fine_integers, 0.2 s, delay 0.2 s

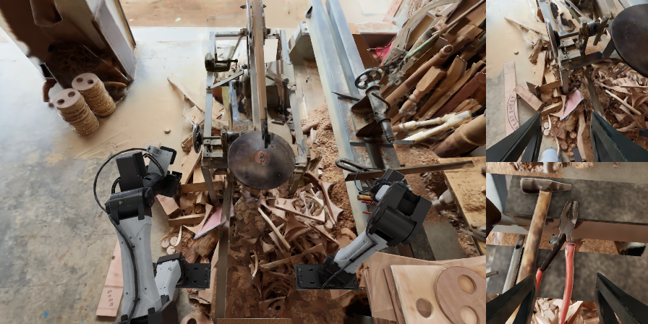R 264 -544 -61, 6 -57 -82, -99 -12 0, 58. L 259 258 228, 67 -19 -72, -26 -97 1, 49. Camera -89 41 923, 49 0 -87, 1 -100 1
26422,-54368,-6055,19944,-17716,6197,5799,25855,25844,22763,27922,-3631,11333,4947

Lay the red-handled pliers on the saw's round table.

26907,-56255,-9535,19942,-17735,6117,5676,25877,25820,22785,27904,-3606,11344,4990
